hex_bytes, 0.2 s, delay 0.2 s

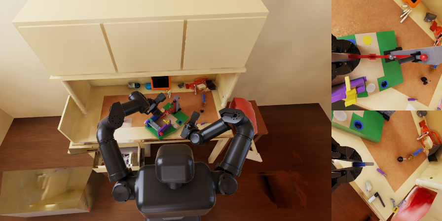R 194 1151 617, 32 79 53, 86 -1 -51, 11. L -49 1138 726, 37 89 26, 58 0 -82, 7. Camera 1249, -1 83 55, 100 1 0

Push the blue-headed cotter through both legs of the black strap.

8FE7827DE96E826668FFF800800800800800800FFF
